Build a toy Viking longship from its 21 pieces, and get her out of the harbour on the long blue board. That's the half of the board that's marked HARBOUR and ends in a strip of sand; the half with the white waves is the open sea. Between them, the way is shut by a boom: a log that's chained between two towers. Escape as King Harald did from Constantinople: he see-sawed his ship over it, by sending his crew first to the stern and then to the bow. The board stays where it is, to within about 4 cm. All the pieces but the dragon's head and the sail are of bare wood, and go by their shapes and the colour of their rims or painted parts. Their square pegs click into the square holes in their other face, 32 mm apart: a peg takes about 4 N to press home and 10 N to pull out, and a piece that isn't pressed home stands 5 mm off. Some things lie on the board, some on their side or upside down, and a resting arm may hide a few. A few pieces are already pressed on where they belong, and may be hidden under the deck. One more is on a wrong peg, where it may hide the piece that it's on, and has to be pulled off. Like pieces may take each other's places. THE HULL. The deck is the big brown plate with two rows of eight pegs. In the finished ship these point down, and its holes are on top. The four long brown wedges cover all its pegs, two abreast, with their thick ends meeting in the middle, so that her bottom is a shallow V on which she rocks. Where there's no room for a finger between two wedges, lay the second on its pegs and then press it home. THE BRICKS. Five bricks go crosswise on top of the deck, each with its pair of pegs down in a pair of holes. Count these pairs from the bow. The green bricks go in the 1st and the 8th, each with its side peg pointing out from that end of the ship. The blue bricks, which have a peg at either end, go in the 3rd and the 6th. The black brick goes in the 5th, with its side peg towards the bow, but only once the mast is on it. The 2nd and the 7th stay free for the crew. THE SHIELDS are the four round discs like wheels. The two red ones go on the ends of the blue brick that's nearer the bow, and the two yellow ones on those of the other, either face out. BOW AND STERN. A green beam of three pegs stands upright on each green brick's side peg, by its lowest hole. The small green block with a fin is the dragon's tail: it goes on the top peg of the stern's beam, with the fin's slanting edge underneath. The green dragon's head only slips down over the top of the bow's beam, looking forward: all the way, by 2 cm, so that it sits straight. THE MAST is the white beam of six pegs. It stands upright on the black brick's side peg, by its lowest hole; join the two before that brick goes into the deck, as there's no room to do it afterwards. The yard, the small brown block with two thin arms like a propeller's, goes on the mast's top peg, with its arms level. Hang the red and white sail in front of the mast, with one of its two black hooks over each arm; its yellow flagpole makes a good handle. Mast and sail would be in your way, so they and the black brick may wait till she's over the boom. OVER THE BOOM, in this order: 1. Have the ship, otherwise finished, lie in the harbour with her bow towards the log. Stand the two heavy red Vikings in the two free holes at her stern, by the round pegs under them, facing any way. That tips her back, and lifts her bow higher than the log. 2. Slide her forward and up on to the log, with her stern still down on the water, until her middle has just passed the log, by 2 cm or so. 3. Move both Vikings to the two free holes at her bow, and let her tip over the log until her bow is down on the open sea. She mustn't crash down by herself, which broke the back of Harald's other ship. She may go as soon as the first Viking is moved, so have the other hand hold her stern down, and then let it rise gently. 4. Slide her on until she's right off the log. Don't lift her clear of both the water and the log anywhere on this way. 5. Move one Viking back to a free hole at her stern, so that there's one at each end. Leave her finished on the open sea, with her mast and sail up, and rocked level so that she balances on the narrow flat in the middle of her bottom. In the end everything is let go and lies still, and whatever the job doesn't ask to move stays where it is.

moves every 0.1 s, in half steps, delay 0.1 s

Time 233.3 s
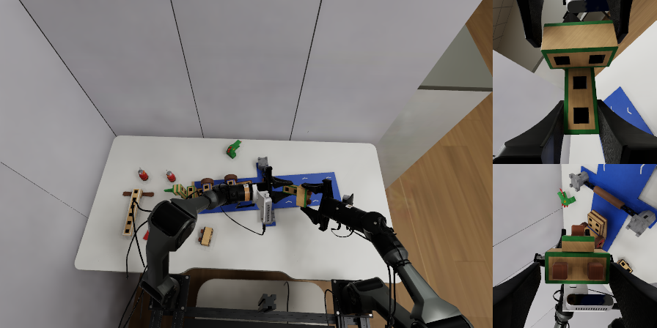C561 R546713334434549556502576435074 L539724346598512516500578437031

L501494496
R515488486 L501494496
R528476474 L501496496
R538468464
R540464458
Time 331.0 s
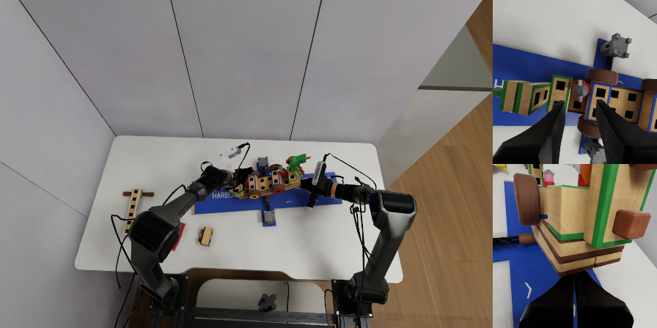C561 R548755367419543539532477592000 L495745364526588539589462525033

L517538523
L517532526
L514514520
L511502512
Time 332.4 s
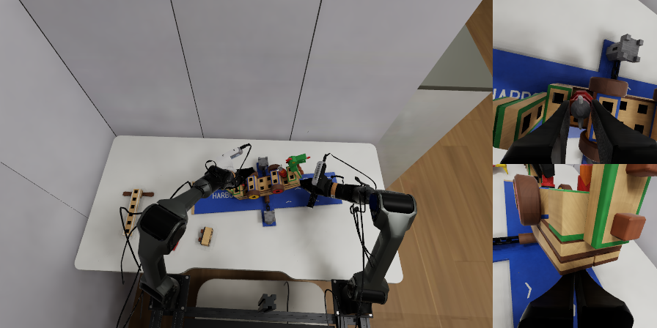C561 R548755367419543539532477592000 L495750367526589538589463526022

L509402502510514498490
L564392498520536499490
L613388493527554500490
L648384479533566500490
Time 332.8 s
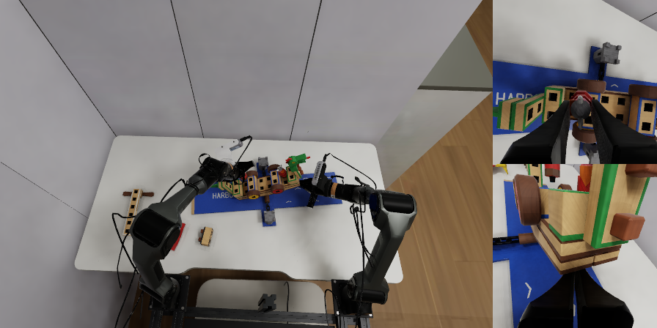C561 R548755367419543539532477592000 L498737368529587539592463515022

L657386465533570500490
L637428461527558500490
L615464464523548499490
L581506476513528498490
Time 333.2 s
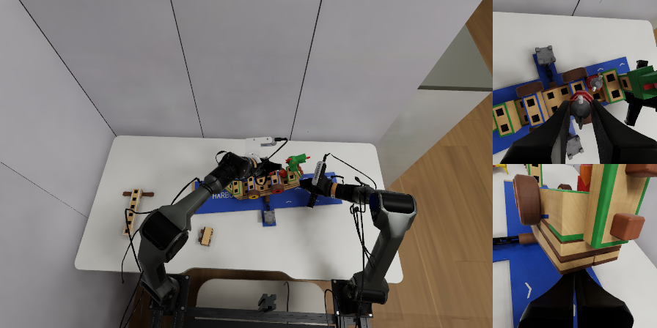C561 R548755367419543539532477592000 L521723364543581540590464476022

L556528491508514497490
L534516501507504495490
L520500502505502494490
L511488499505502494490
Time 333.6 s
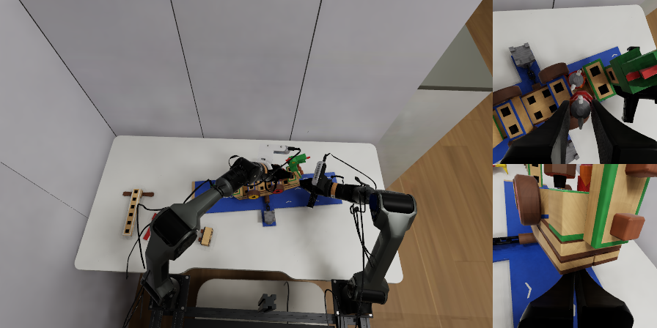C561 R548755367419543539532477592000 L529729362545581538588466467022

L508484497504502496490
L508484497504500496490
L508484497
L508484497
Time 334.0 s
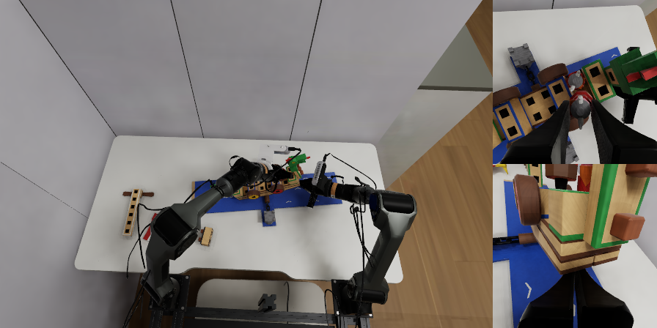C561 R548755367419543539532477592000 L529729362546580538588465467022

L504486498
L501488499
L500492500
hold
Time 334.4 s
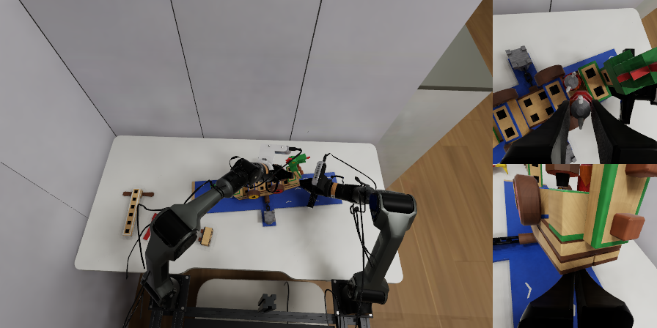C561 R548755367419543539532477592000 L530728362547579539587465466022

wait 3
L501502499
L503504497502500504490
L504504496
L502506494503498505490
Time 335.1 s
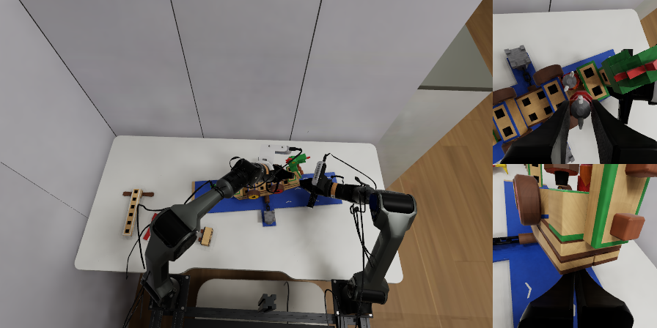C561 R548755367419543539532477592000 L530727361547579539587464467022

L500508497503498505490
L500508500503498505490
L500508503
L500510503
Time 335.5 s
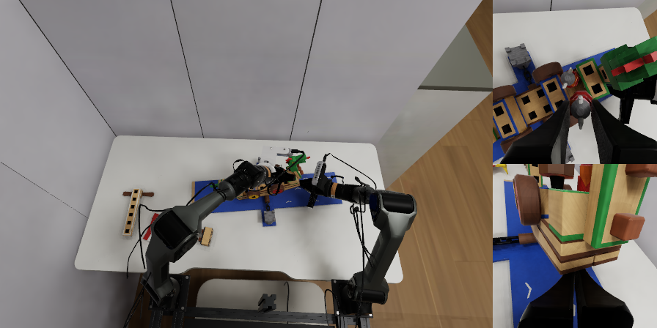C561 R548755367419543539532477592000 L531728360545580540588467467022

L502512504
L503516503
L504520504
L506524502
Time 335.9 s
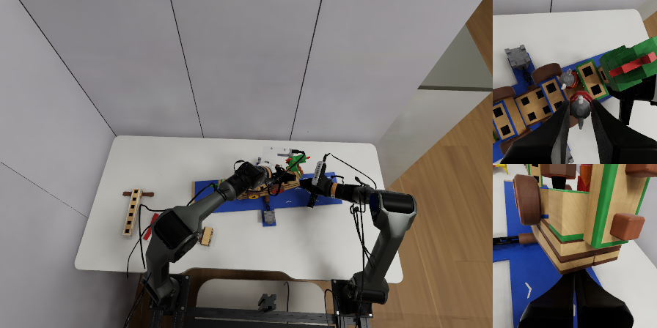C561 R548755367419543539532477592000 L531728361545579541588467467022

L503524503
L500520503
L500516503
L500514503
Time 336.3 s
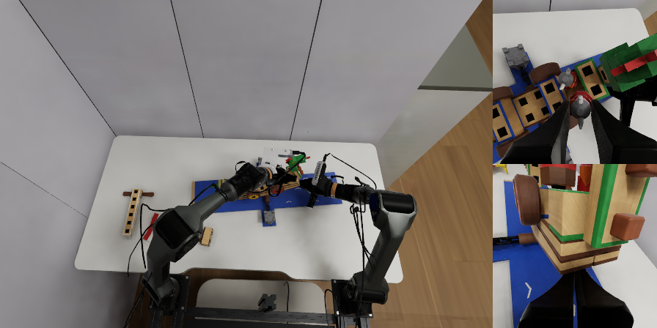C561 R548755367419543539532477592000 L532730360545579541588467467022

L499514501
L499512504
L497510503
L499506501
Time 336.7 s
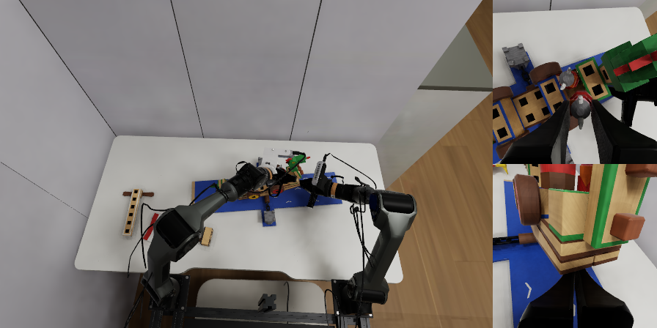C561 R548755367419543539532477592000 L532730361545579541589467467022

L499506501
L499506501
L499504501
L499504501
L500504500
L500504500
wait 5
L494500498
L491498498
L489500498
L487504496
L491502498
L496500496
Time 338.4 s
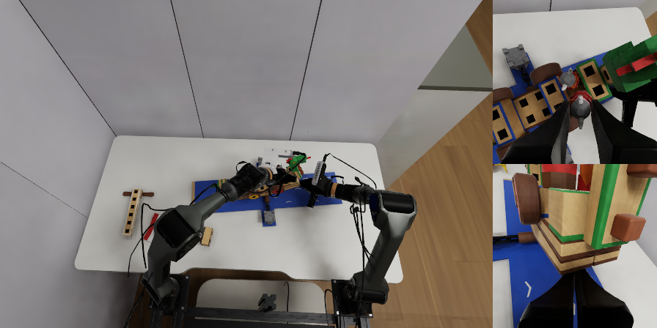C561 R549755367419543539533477592000 L532731361545579542589468467022

L498500496
L501500496
L503498497
L504498498
L500500497
L497504497
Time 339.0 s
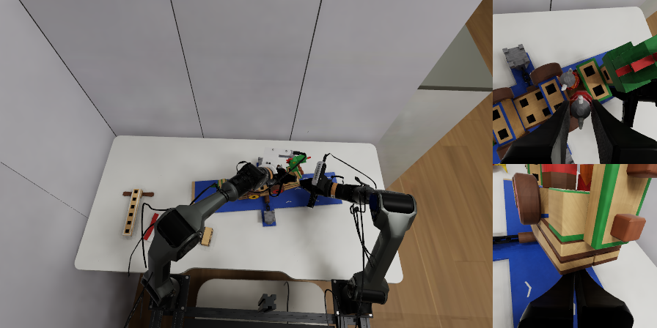C561 R549755367419543539533477592000 L532731361544580541589468467022

L497506497
L497508497
L497508497
L497506497
L497506497
L497506497
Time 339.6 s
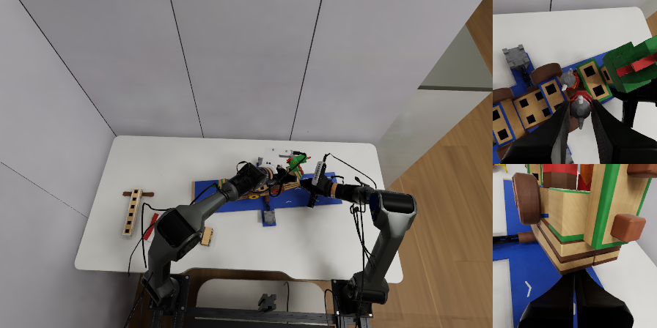C561 R549756367419543539533478592000 L532731361544579542589468467022

L497506497
L497506497
L497504497
L497504497
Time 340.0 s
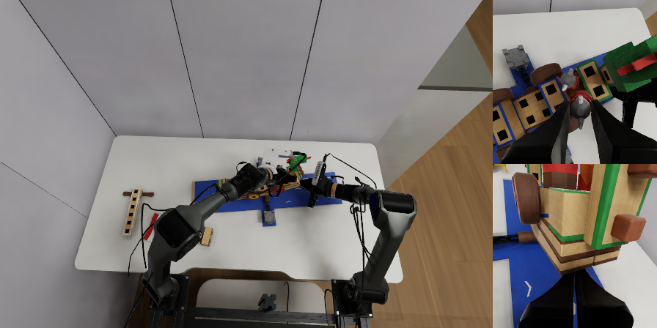C561 R549756367419543539533478592000 L532731361545579542589468467022

L497504497
L497504497
L499504499
L499504499
L499504499
L499504499
L499504499
hold
L499504499
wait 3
L497500497
L497498497
L496496499
L496492499
L491482498
L487472496
L491472498
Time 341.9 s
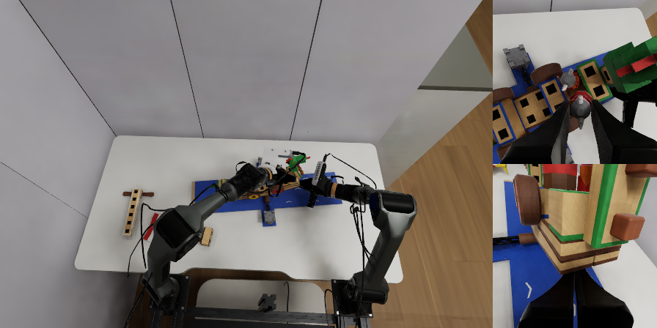C561 R548755366418542539532478592000 L531731361544580541589468467022

R503506503 L497472500
R506506505 L502466507505502494490
R507506504 L503464508505502494490
R504506504 L503466508505500494490
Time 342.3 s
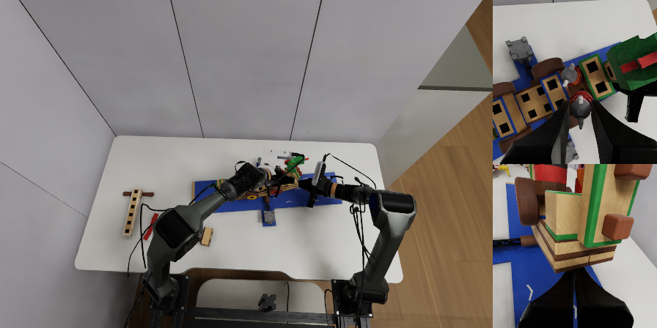C561 R548755366418542539532478592000 L530732359542582538589469467022

R504506504 L503464508508500494490
R504504504 L503466508508500494490
R504504504 L503468508507500495490
R504504504 L506474508507500495490
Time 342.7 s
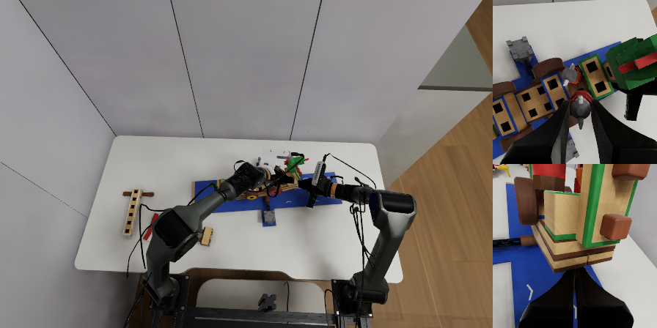C561 R548755366418542539532478592000 L530731359543582538589469467022

R504504504 L506482508505500494490
R503502503 L506488505
L504492504
L504496504
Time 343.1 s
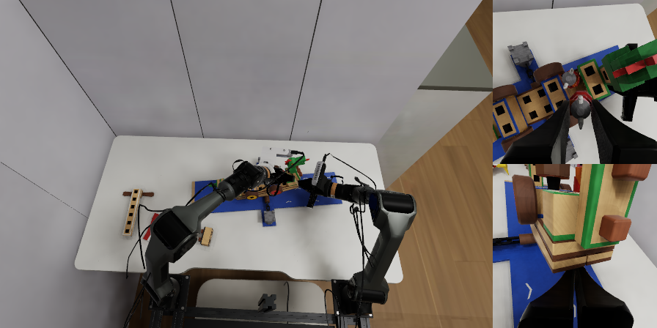C561 R548755367418543539532478592000 L530728360544581540589468467022

hold
hold
hold
hold
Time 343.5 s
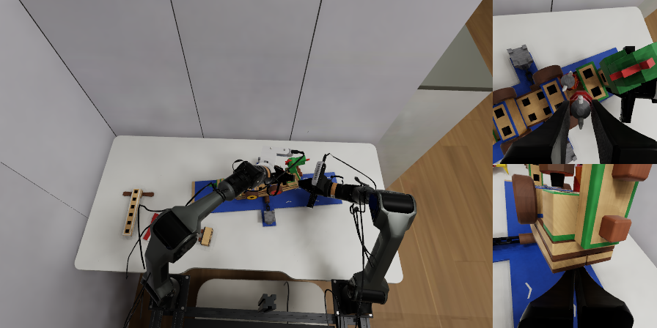C561 R548755367419543539532478592000 L530728360545580541588468466022

hold
L496502499498500506490
L492504500498500511490
L493504499498500509490
L494510500498500509490
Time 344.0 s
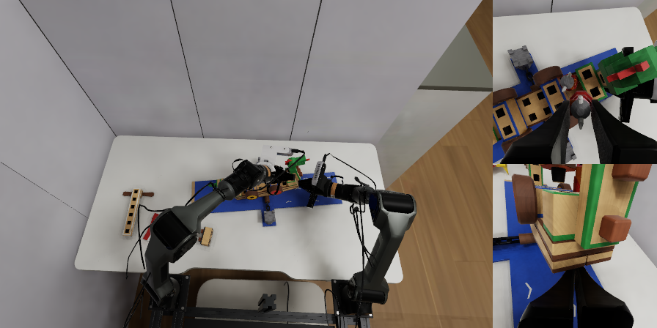C561 R548755367419543539532478592000 L530727361544580541589469466022

L496514499498500506490
L496514499498500506490
L497512497
L497512497
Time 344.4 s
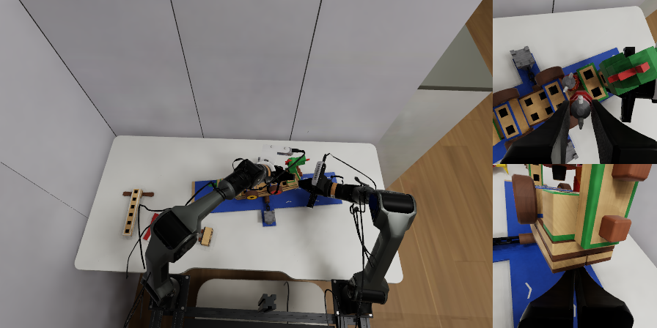C561 R548755367419543539532478592000 L530727361543581540589470466022

L497510500
L497506500
hold
hold
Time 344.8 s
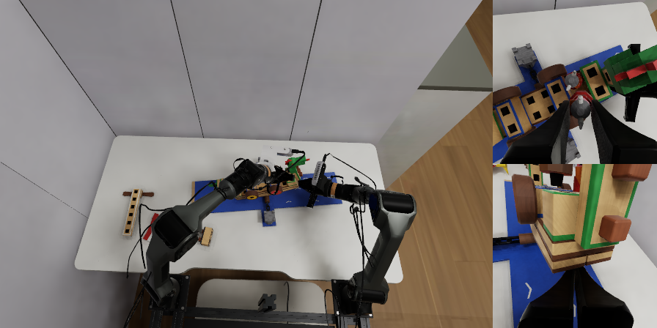C561 R548755367419543539532478592000 L529728361541582540590471466022

hold
L501504499
L501508496
L501510496
L502512494
L505514494
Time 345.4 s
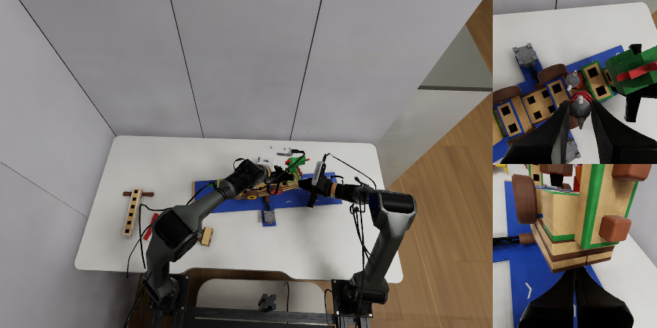C561 R548755367419543539532478592000 L529728361541582540590471467022

L507516495
L508516494
L508518494
L510518495
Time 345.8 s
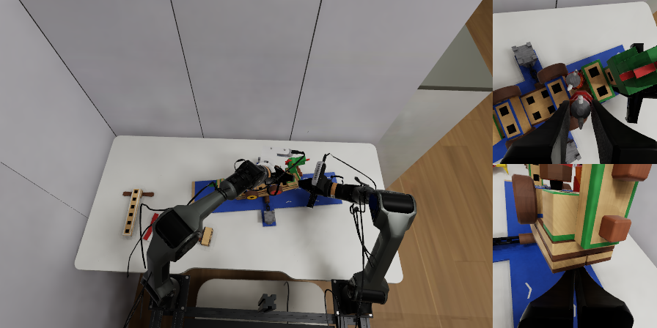C561 R548755367419543539532478592000 L529730361541582540590471467022

L510520495
L507516495
L505512494
L504508496
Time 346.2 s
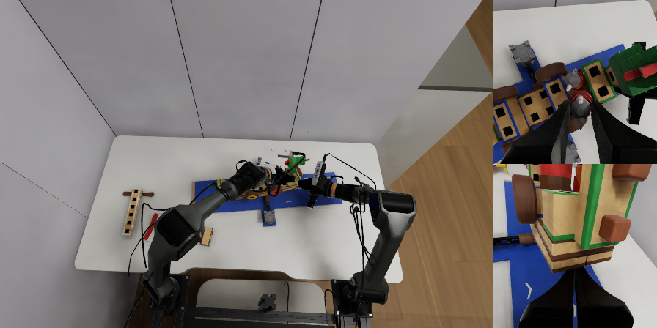C561 R548755367419543539532478592000 L530731361541582540590471467022

L504508496
L504508496
L502508494
L501506496
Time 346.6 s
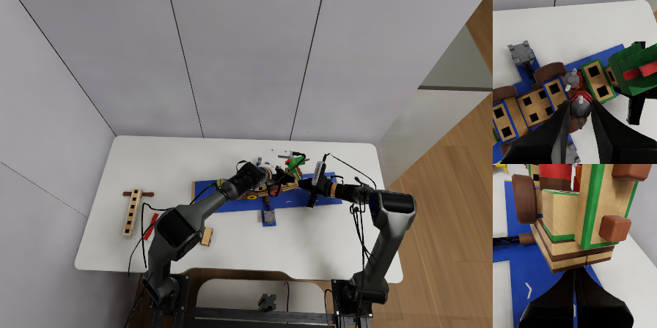C561 R548755367419543539532478592000 L530732361541582540590471467022

hold
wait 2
L501506501
L506510502
L509516502
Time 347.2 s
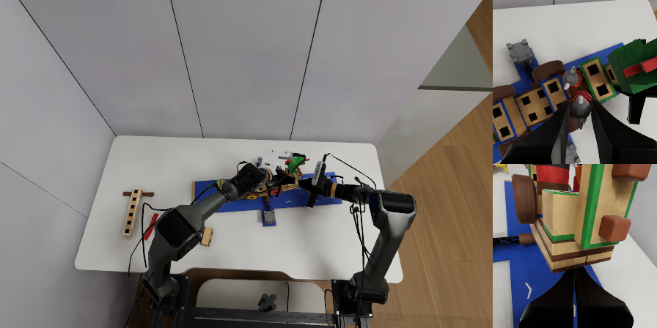C561 R548755367419543539532477592000 L531733360541582540590471467022

L510518501
L507514501
L506510502
L504508501
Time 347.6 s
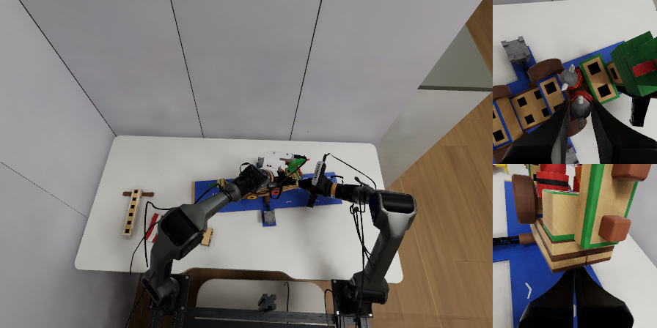C561 R548755367419543539532477592000 L532736360541582540590471467022

L504508501
L504508501
L504508501
L504512501499500501490
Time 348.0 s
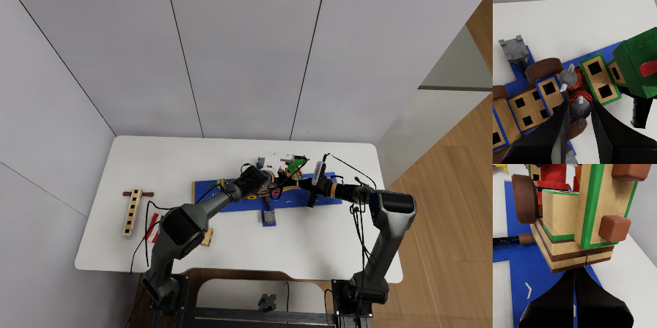C561 R548755367419543539532477592000 L532737360541582540590471467022

L504516498
L503508500
L501500501
hold
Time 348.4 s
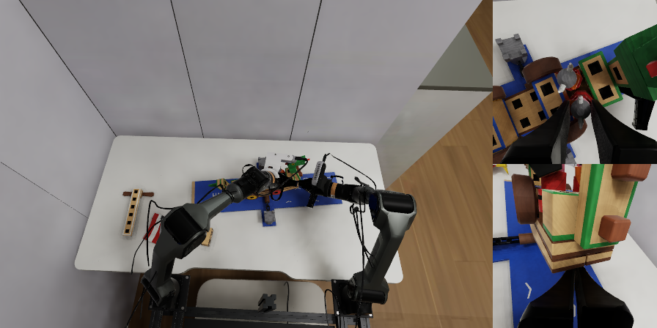C561 R548755367419543539532477592000 L533738360541582540590471467022

hold
hold
hold
hold
hold
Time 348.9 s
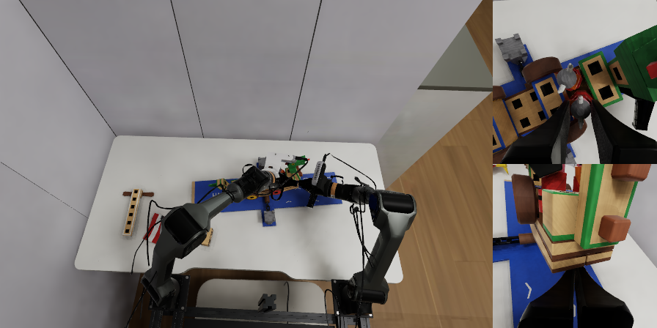C561 R548755367419543539532477592000 L533739360541582539590471467022

hold
L500498500501500499514
L500498500501500499512
L500498500501500499508
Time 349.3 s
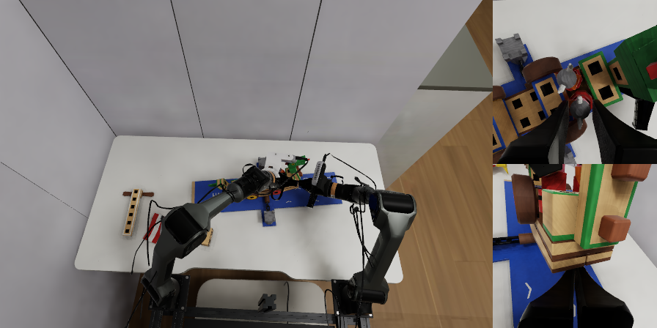C561 R548755367419543539532477592000 L533739360541583539590472467029

hold
hold
hold
L487480488
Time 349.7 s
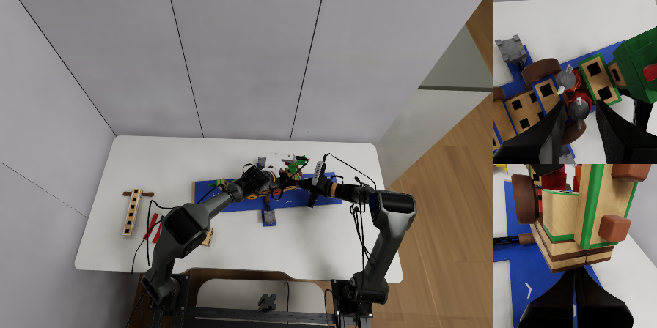C561 R548755367419543539532477592000 L533738361541582540590471467033

L475460477
L440446484487484494518
L410442492474468487518
L387470507457450483509
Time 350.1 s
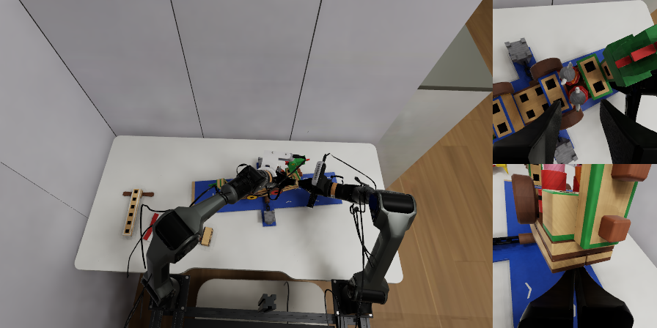C561 R548755367419543539532477592000 L529730359542581540590469469045

L378498517446440479500
L382524512441436477500
L390536504438436477500
L399538496438436474500
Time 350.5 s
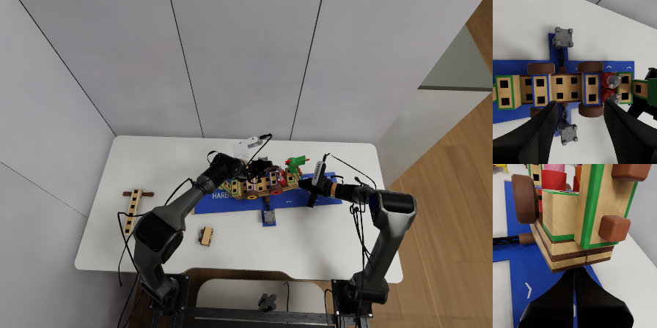C561 R548755367419543539532477592000 L510727363540586533589455510050

L406536491439438472500
L414532488439438470500
L420530485439440467500
L427526483438440464500
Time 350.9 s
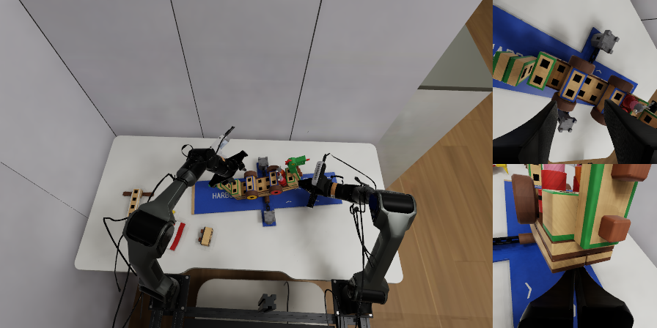C561 R548755367419543539532477592000 L493732363543588520569454555050

L434524481438440464500
L440526484438442461500
L444530485437442460500
L450542487437444460500
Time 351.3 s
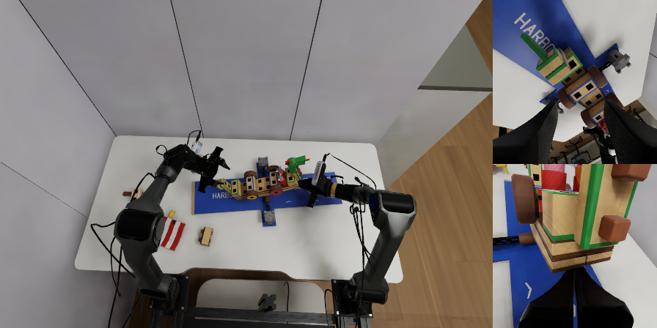C561 R548755367419543539532477592000 L481735363554583512535465587050

L455552490437446460500
L465548491446456465500
L475540492454466470500
L490524491472482480500
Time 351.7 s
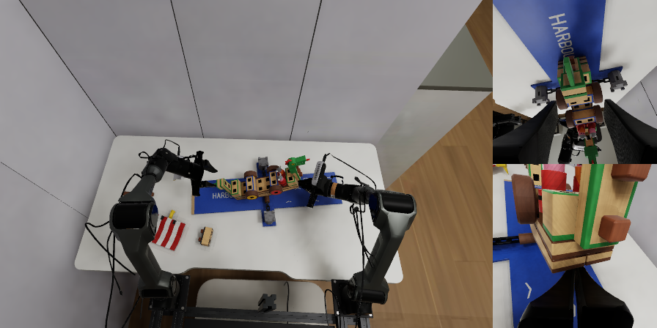C561 R548755367419543539532477592000 L471742364566575507502489599050

L502512489482492487500
L508504488490498491500
L508504488491500492500
L506504490491500492500
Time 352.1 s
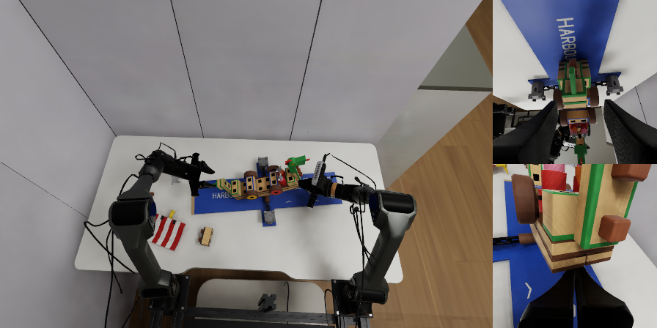C561 R548755367419543539532477592000 L470743364568573507496495600050

L506504490491500492500
L505504491494500495500
L502504494
hold
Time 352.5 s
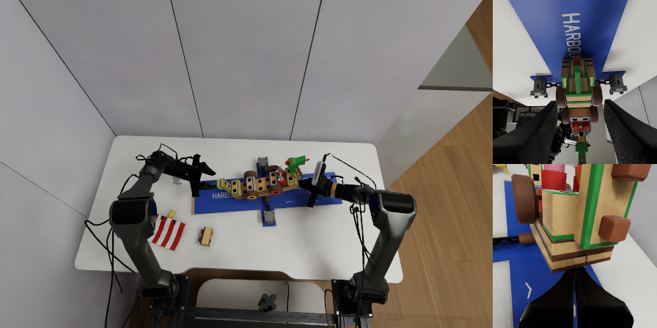C561 R548755367419543539532477592000 L471744363570571504496498600050

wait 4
L510510501
L518520500499500499500
L524528503
L530532505
